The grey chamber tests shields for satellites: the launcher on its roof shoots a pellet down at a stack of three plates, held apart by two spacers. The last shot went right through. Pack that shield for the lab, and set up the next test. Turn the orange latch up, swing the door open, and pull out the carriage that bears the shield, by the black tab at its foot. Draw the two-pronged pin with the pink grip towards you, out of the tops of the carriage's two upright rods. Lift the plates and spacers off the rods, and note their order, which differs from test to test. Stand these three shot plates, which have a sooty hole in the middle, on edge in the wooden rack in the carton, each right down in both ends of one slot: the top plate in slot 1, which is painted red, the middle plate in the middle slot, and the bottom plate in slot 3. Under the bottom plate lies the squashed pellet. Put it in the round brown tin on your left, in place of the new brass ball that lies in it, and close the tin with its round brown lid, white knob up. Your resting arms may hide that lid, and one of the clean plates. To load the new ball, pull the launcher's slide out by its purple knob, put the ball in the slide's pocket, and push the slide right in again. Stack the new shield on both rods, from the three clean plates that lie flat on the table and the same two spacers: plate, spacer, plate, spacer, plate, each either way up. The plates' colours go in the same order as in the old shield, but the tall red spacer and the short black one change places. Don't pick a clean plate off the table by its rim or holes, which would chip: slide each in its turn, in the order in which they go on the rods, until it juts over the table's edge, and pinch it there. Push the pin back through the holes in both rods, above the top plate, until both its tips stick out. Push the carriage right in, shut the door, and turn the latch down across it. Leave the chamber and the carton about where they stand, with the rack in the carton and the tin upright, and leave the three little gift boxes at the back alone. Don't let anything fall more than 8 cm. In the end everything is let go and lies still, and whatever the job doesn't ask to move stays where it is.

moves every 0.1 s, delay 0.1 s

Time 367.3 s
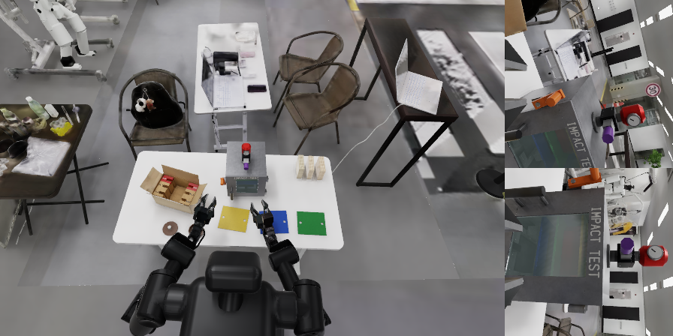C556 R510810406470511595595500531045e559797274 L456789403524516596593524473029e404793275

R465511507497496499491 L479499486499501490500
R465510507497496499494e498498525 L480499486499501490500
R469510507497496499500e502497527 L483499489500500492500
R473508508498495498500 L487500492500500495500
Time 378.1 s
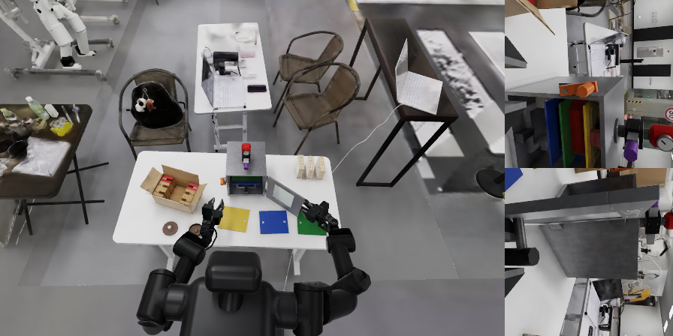C556 R567822413433520571573501569026e593775297 L466805407517529594598498482034e418798280

R508498494 L518508511
R508498494 L519510511497498500505
R510497492 L522516515495496500505
R513497490 L528517517495497501500e513498532
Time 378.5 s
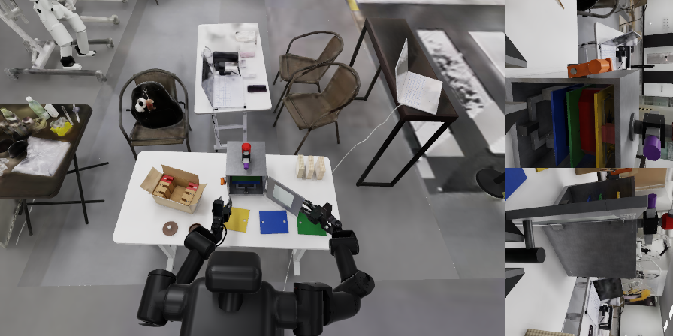C556 R570821410433520571573501569026e596774295 L475812412513535593599498487037e423798289

R508499493 L516509511497498501500e496496526
R507499494 L515508513497499502500
R508497493 L521515516496497501500
R511497491 L528517517495497500500
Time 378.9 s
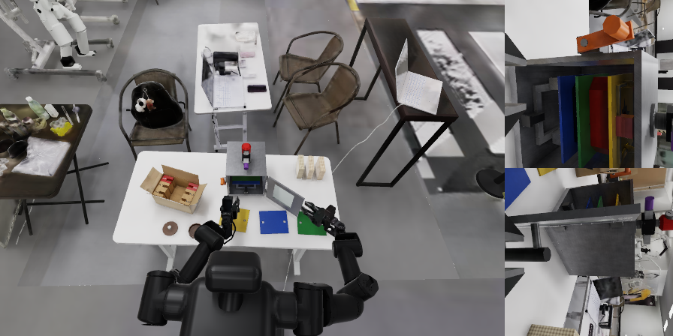C556 R573820407433520571573501569026e598773292 L483818417509541591600499491038e428797298

R507499494 L517510511497498501500e505494524
R503500498 L514508512497498501500e501492526
L513512515497497502500
L517511514497497501500
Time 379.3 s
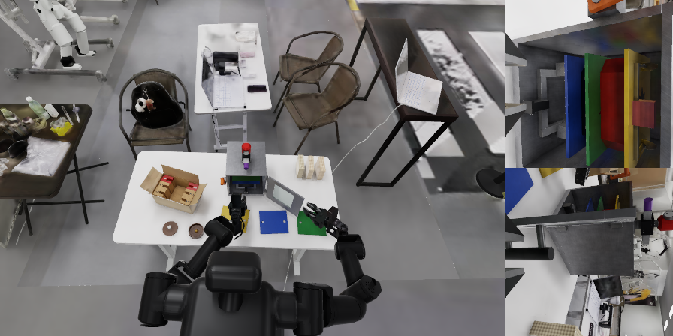C556 R575819405433521571573501569026e599772290 L491824422505547588600499495038e434795307

L514509511497498501500e508491521
L509506509e500491521
L505504509499499502500
L503505508
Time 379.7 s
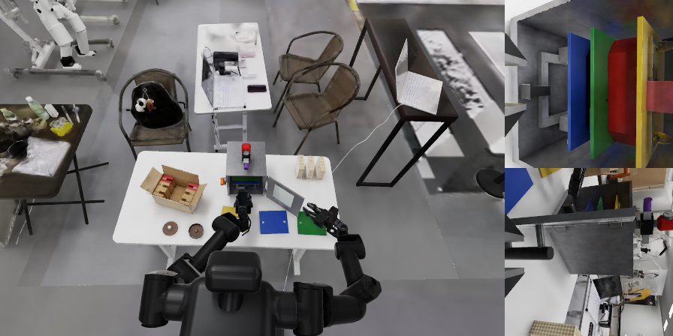C556 R575819405433521571573501568026e599772290 L497828426502550587600499498038e439792314

L505503507499499500500
L503502506499499500500e496492516
L503502506499499500500e493490518
L500501508500500502500
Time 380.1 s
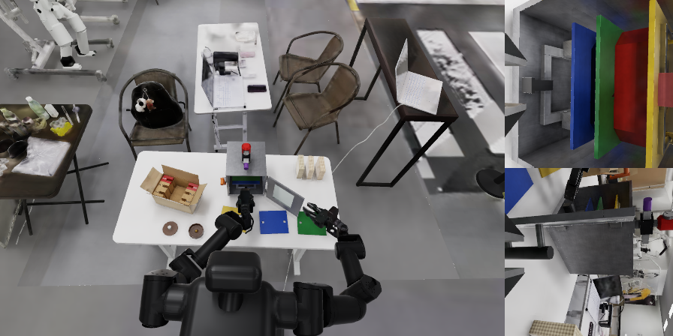C556 R575819405433521571573501568026e599772290 L499830427501552585600499500038e441790318

L502502506499499501500
L502501504
L501499502e497496507
L498499502e495497506
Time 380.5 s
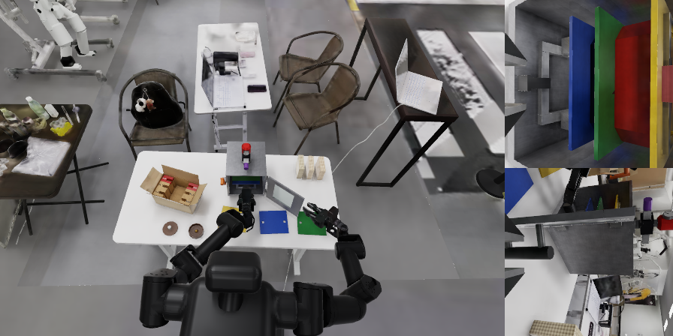C556 R576819405433521571573501568026e599772290 L500831429500553585600499500038e441788321

L497498503
L498499501
L498499501
hold
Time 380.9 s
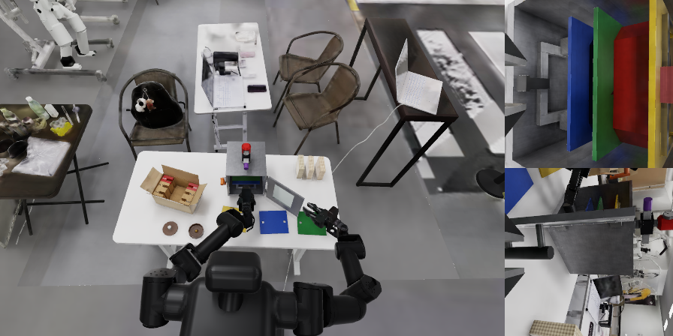C556 R576819405433521571573501568026e599772290 L500831429500553585600500500038e440787322

hold
hold
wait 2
L500504506
L499507512
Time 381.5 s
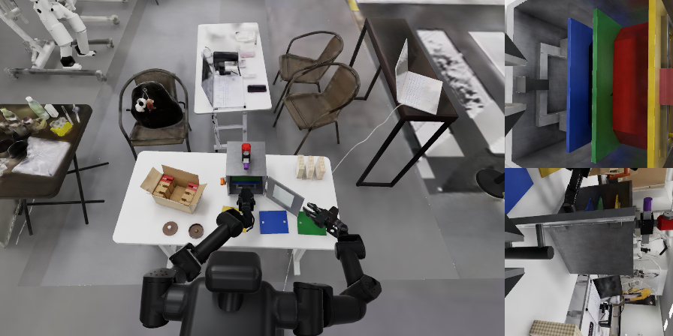C556 R576819405433521571573501568026e599772290 L499831430500553585600500501038e440787323

L500508514
L500507515e505488516
L500508514e504486517
L499506515
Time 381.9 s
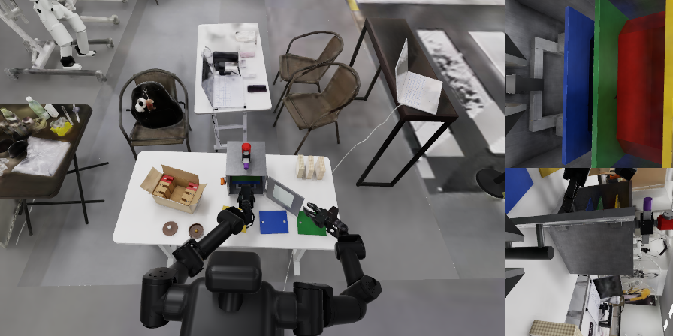C556 R576819405433521571573501568026e599772290 L499834435500553585600499501038e443783327

L500504508500501501472
L502501502500501501472
L501502499500500501481
L500502499500500500492
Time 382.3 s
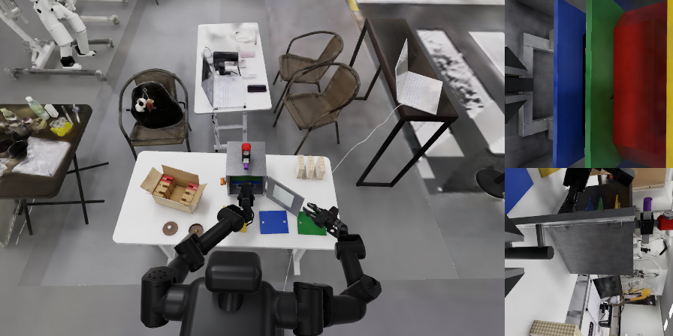C556 R576819405433521571573501568026e599772290 L499835438500553585600500500019e444781330

L500502499500500500492
L500502499500500500492
L500502487
L501502475
L501502468
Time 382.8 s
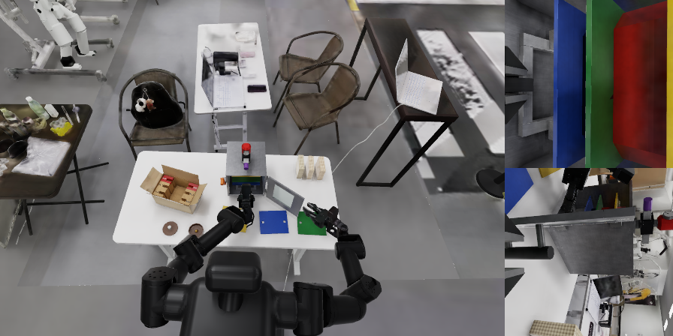C556 R576819405433521571573501568026e599772290 L499835435500552585600500500019e442782329

L501502466e477511487
L501502465e478509488
L502502465
L502502465
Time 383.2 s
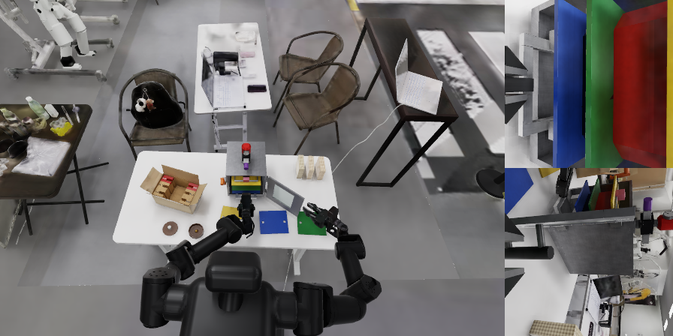C556 R576819405433521571573501568026e599772290 L499835422500552585600500500019e434787323

L501502465
L501502465
L502502465
L501502478
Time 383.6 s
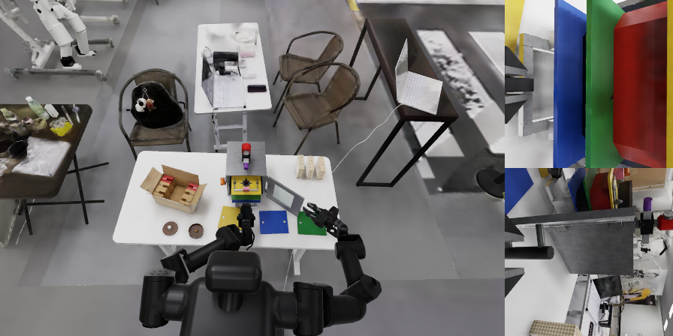C556 R576819405433521571573501568026e599772290 L499835408500552585600500500019e428790317

L501502481e492501496
L501502479e491501496
L501502480
L501502486
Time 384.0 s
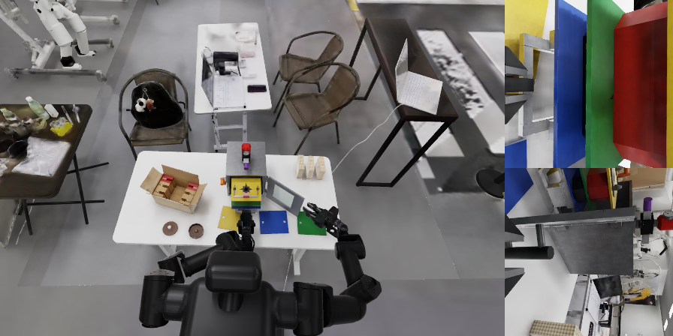C556 R576819405433521571573501568026e599772290 L499835400500552585600500500019e425792314

L501502487
L500502487
L500502489
L500502490
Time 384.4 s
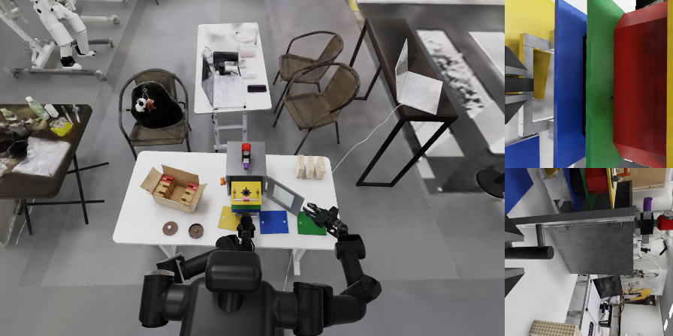C556 R576819405433521571573501568026e599772290 L499835396500552585600500500019e423792312

L500502490
L500502490
L500502491
L500502494
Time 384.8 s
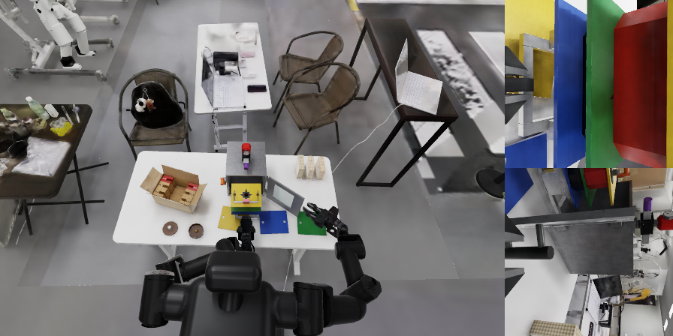C556 R576819405433521571573501568026e599772290 L499835393500552585600500500019e422793311

L500502496
L500502497
L500502497
L500502498
L500502498
L500502498
L500502498
L500502498
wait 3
L500501499499500500517
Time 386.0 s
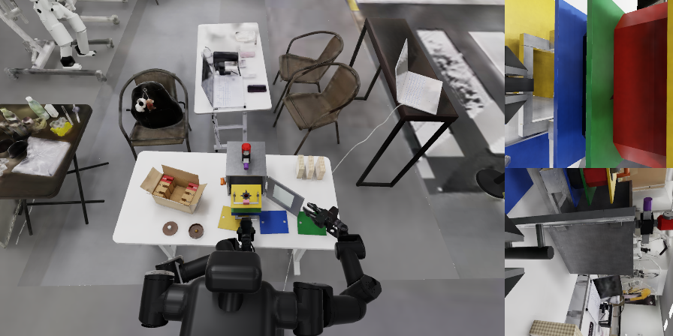C556 R576819405433521571573501568026e599772290 L499835392500552585600500500019e422793310

L500501499499500500517
L500498502500500500512
L500496503
L500496503
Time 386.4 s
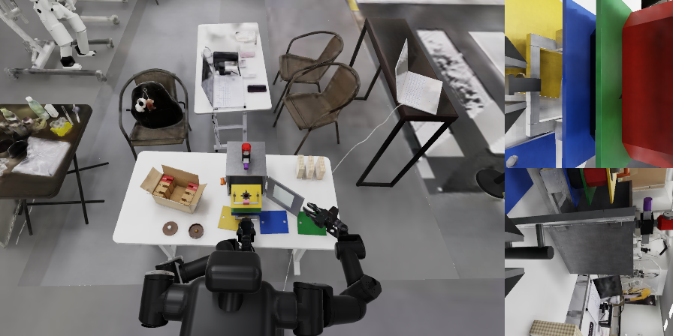C556 R576819405433521571573501568026e599772290 L500837391500554584600500500034e422793310

L500498503
hold
R499496488499503500500 L500494492
R497493476499505500500 L501489482
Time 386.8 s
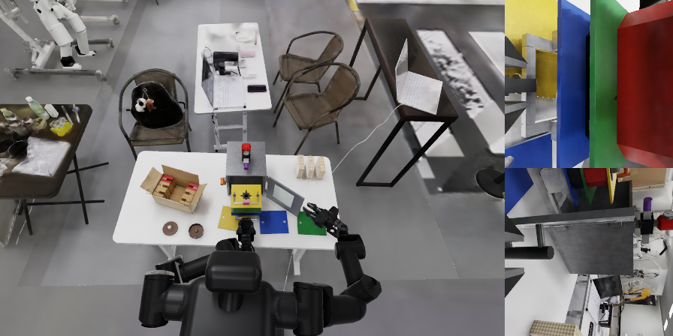C556 R576818405434520572574501567026e601771289 L499835391499553585600500501034e422793310

R489492468498506499500 L502490480501502501500
R482490468498507499500 L501492483503504503500
R480490470498505499500 L499493486503504503500
R475491476497506500509 L497494489504505504500e490501491
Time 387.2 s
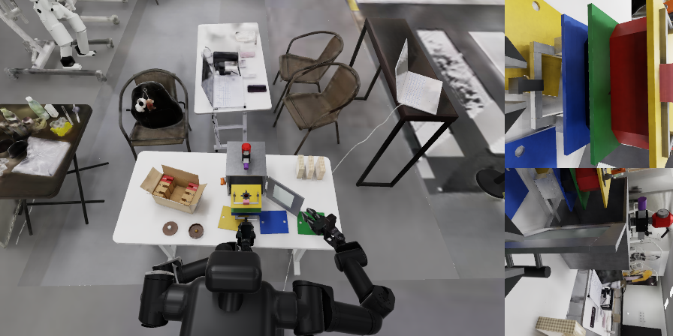C556 R572814394443523579581501559026e609763276 L499831385501551586600502498034e418793308

R470489482497507500509 L494493491506506505500e487500490
R466488483498506499506 L492494492506506506500
R477491488499504500500 L495496494503505504500
R476492492499504500505 L494495497504505504500
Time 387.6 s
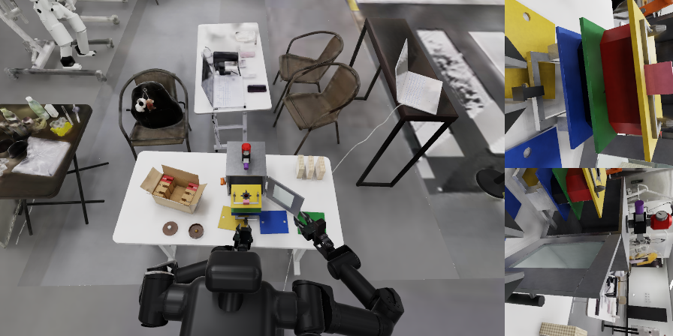C556 R561809388452525584587502550034e613755271 L497828382504544590599510490034e413792306

R471491496498506499505 L490493499506506505500
R463487495498506500500 L488493498507507506500e482495495
R476490497499504501500 L493495498504505504500e489498493
R475490498500503501505e493513498 L492497498503504504500
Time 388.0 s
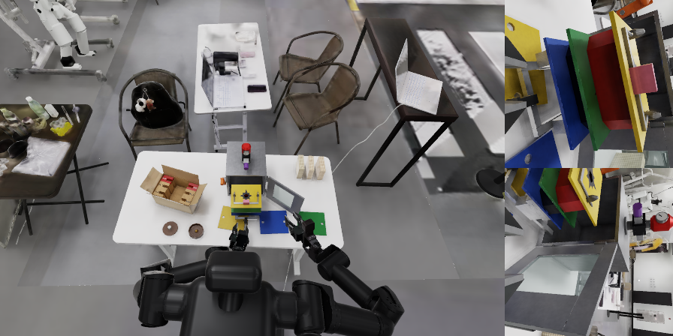C556 R550806386460528587591502542039e612756271 L493825381509537593597518483034e406790306

R470490500499506499505e489520499 L488494501506506506500
R463485499499506500500 L486494501507507507500
R463484500500506501505 L486493501508507507500
R463485500500506501505 L486493501508508507500
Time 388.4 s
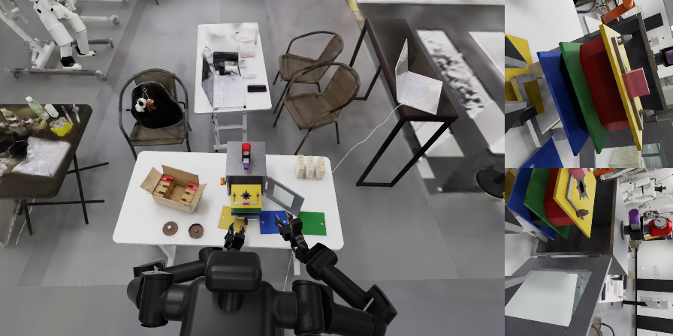C556 R539803386468531590594502533043e608763272 L488823382514529595594527477034e400787306

R465487500499506500500 L486495502506507506500
R465485502499506500500 L485494503507507507500
R464485502499506500500 L485492503508508507500
R467486501500505501500 L486494502506507506500
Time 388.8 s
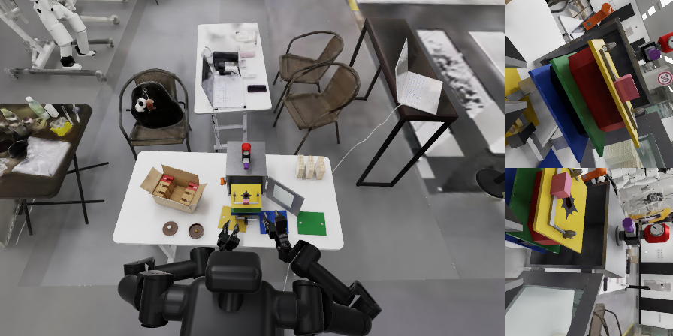C556 R526799387478534592597501523047e599774276 L482820383522520595588539471034e392782307

R467487502500505501500 L485494502507507507496
R465488503499506500500 L483492503509508508500
R471488502500504501500 L485495503506506506500
R474490503500504501500e466519512 L486496503506506506500
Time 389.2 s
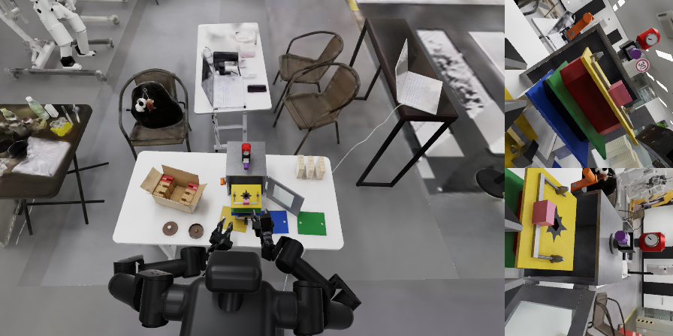C556 R513794388487535593599501514047e586785284 L476817384531512594580550467031e384775307

R476493504499506499500e463518512 L486494502507508507500
R475492503499505501500 L485496503506506507500
R486494502 L491498502504503504500
R492497503500501500500 L492498501504504503500
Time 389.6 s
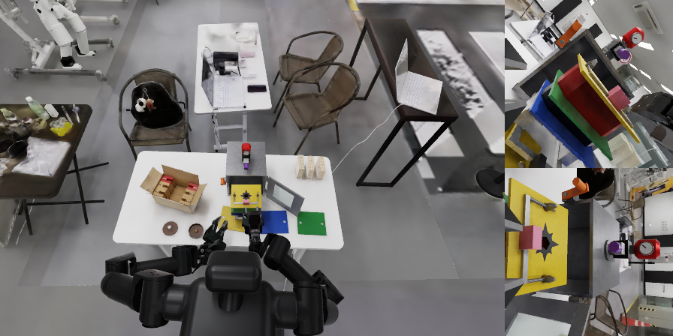C556 R504792389493536593600501507047e574791288 L471814386538506592573560466031e379770307

R493499504500502499500 L491497501504505504500
R492498503500502500500 L489497503504504505500
R493498503 L492497502504504504500
R495498503500501500500 L493499501503503503500
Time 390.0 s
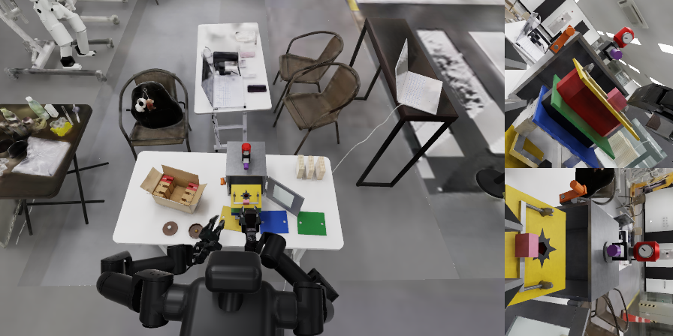C556 R502791390495537593600501505047e570792290 L467813387544503590567565465031e376767307

R495499503500502500500 L494499501502502503500
R494499503499502500500 L494498501503503503500
R493498503499502500500 L494498501503503503500
R494498502 L494500501502502502500
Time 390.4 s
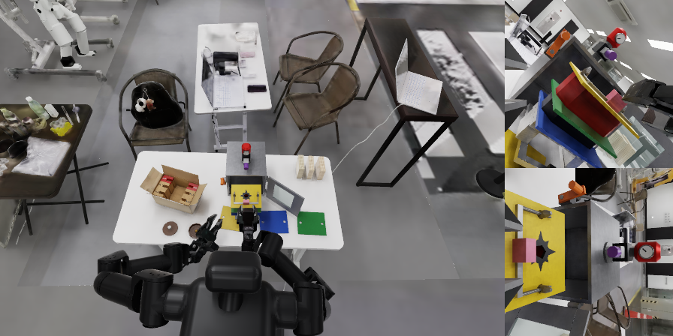C556 R500791391498538593600501502047e567793292 L465812387547500588563569466031e374765307

R497499501 L498500500
hold
hold
hold
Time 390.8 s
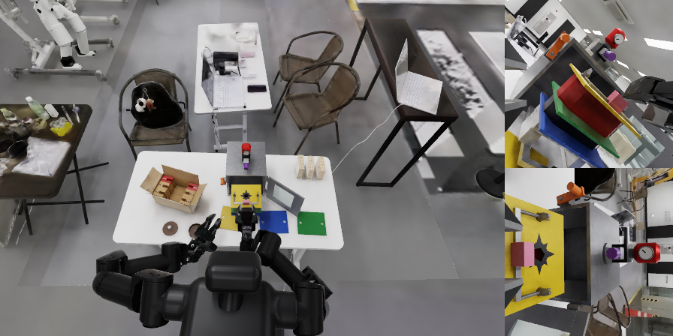C556 R499791391498538593600501501047e565793293 L464811387548500588562571466031e374764307

R499501507
R499503513
R500504516
R500504516
R500505516
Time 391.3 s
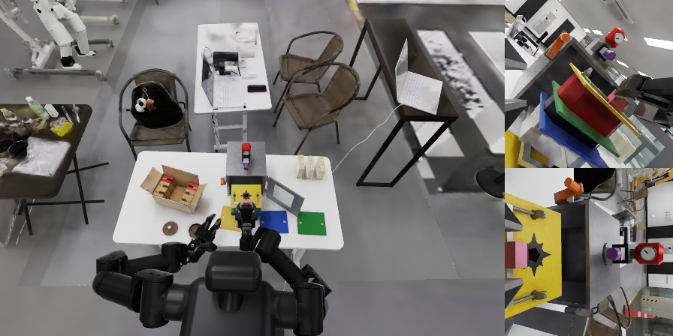C556 R499793396498538592600501502047e564792295 L464812387548500588562571466031e374764307

R499505515
R500502509501501500471e502496509
R500499503501500500471e503497506
R500500501500499499480
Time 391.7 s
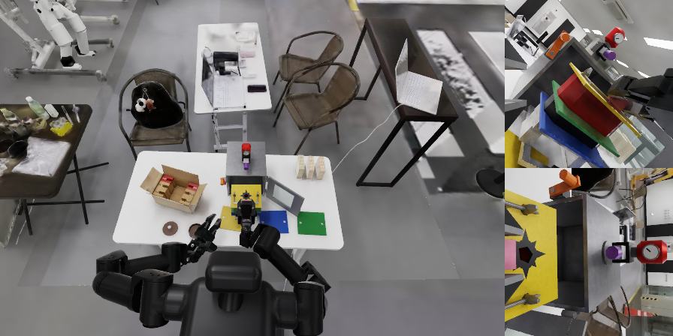C556 R499794400499537593600501501034e564792298 L464812387548500588562571466031e374764307

R500500500500500500489
R500500500500500500489
R500500500500500500489
R500500493
R500500486
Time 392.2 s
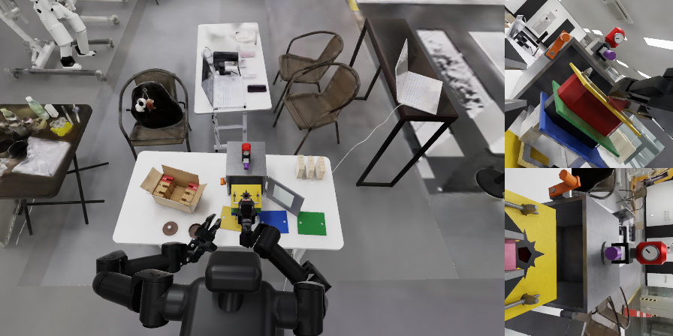C556 R499794400499537593600501501030e564791298 L464812387548500588562571466031e374764307

R500501482
R500501482
R500499483
R500498485
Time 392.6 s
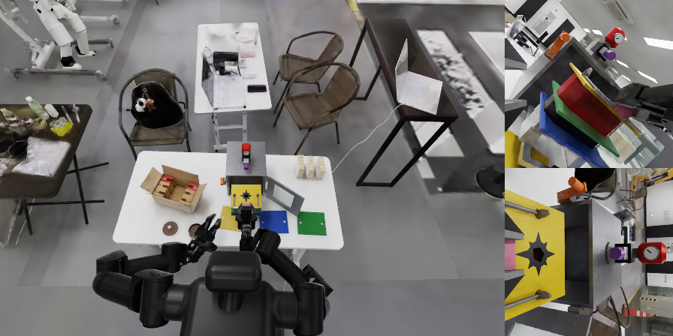C556 R499794394499537593600500501030e566792294 L464812387548500588562571466031e374764307

R500498488
R500492492
R500485494
R500488498
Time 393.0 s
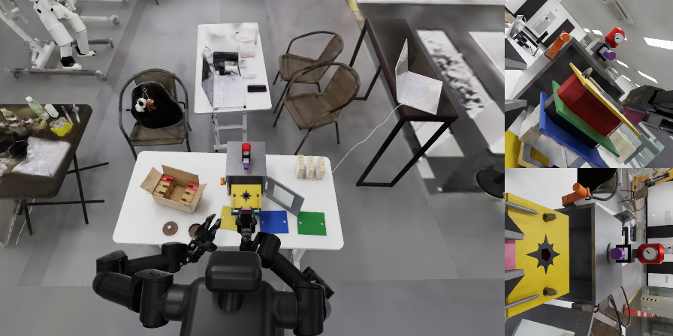C556 R499792389499538593600500501030e567792292 L464812387548500588562571466031e374764307

R500494500
hold
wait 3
R503489502500497499490 L509498499501499504500
R506478503501494499490 L518496498503498508500
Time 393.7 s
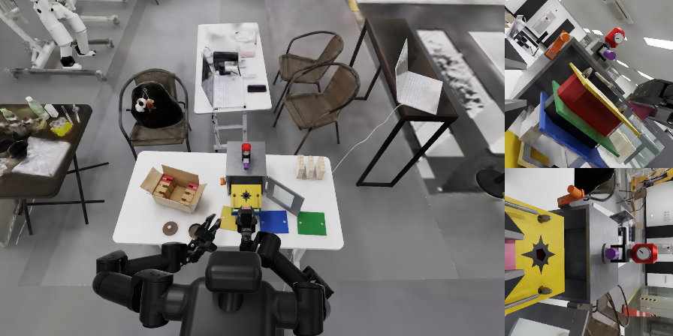C556 R499789389498538592600500503030e567792293 L464812387548500588561572466031e374764307

R510471515503490499490 L531491497505498510500
R510474522502487499490 L535490497506497512500
R512478521502492499490 L529491497505498508500
R510484525502491499490 L528492497504498508494
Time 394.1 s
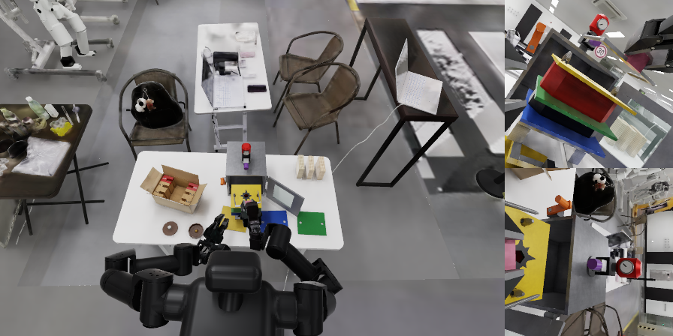C556 R501780394484537591598499518030e575787299 L475809386544501590550583475031e380769310

R508489531501487499490 L532492498505496512494
R512489529501491499490 L531490497504498509500
R510490529501492499490 L529492497503498508500
R508492533500489499490 L529492499504496510500e534520511
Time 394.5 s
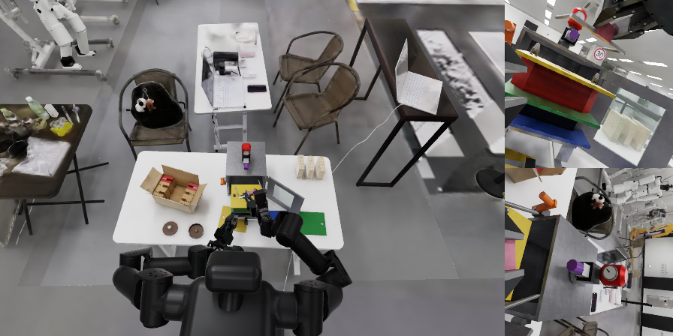C556 R504776404469537588594499534030e582780306 L486807386539502592537591483025e390776315

R511491532501490499490 L530491497504497508500e534518510
R511495532501490500490 L527494498503497508495
R509501534500489500490e505485514 L527495500503496510495
R510503532500491499490e502487514 L525492500504497508500
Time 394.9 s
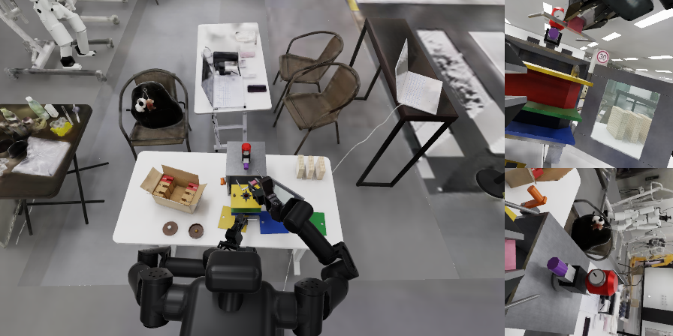C556 R507774416453536581586499550030e587772312 L496804385534501594524596490023e403782320

R509506531499492500490 L523493500503497508500
R509511532498491500490 L521495502502496509500
R510512530499492500490 L520493502503497507500
R509508527500496500490 L518494504503497506500
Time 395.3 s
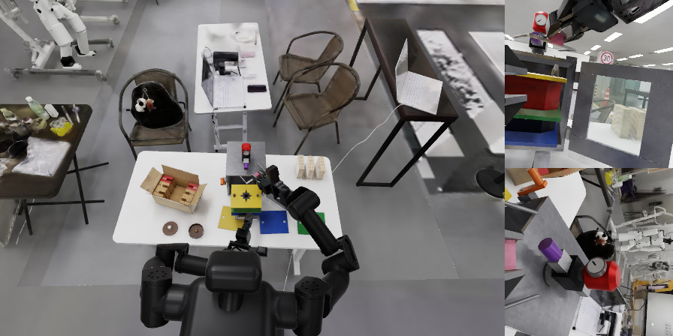C556 R511778430441538572577500563030e586767319 L506801386528501596512599496021e419784325

R507506523499498500490 L517496504502497507500
R504503516 L513496503501498505500
R504501514 L506503499500499503500
R503502513 L503503501500499502500
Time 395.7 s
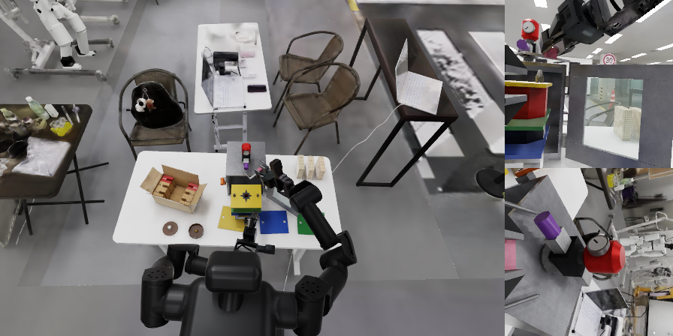C556 R514780437440538570576501565030e585764323 L511799387525500597505600499021e427786325

R503501512 L503501501500499502500
R502500509 L503501500
R501500507 L502502500500499501500
R500503505 L502500501
